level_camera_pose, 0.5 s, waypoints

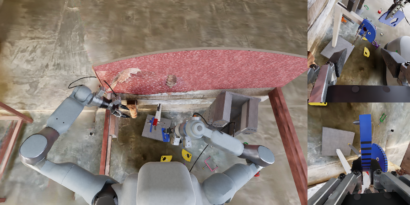R 69 1113 294, -47 86 20, -88 -46 -10, 10. L -156 1051 393, 76 64 -12, 18 -39 -90, 64. Camera 1549, 0 91 40, 100 0 0
R517778323453586520412454490010 L461763348576564488518461410064

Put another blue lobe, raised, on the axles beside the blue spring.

R499769342454587517412453504000 L461763348576564488518462409065
